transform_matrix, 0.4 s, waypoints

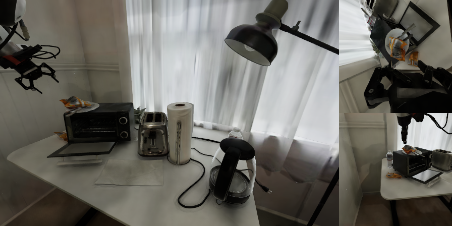R 508 506 343, 48 -26 -84, -79 29 -54, 88. Camera 53 -305 470, 89 30 -34, 33 -94 2
matrix: -0.389 -0.787 0.479 0.508 -0.919 0.295 -0.262 0.506 0.065 -0.542 -0.838 0.343; gripper: 0.088

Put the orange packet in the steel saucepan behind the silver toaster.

matrix: -0.432 -0.774 0.463 0.571 -0.898 0.323 -0.298 0.475 0.081 -0.544 -0.835 0.257
